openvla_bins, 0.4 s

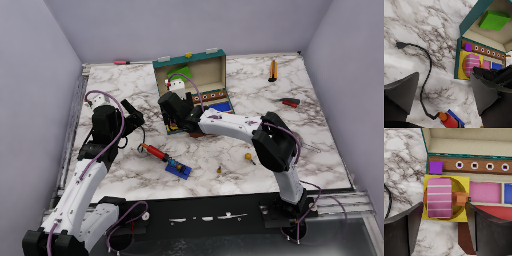R -62 -64 927, -23 -39 89, 95 -27 13, 73. L -227 -29 836, -2 -52 85, 83 -49 -28, 90. Camera 890, -2 -48 -88

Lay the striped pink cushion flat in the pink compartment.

125 128 129 130 127 126 205 128 128 128 128 128 128 255
